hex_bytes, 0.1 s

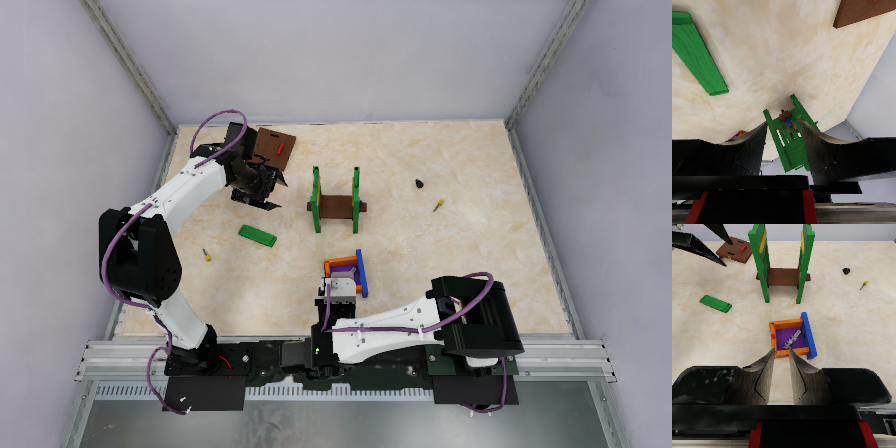R -19 746 245, -1 29 96, 100 2 0, 22. L -173 739 498, 18 92 34, 30 -38 87, 53. Camera 862, -2 88 48, 100 3 0

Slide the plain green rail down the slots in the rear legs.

800800800800800800BEF87378E81B87581080E62B
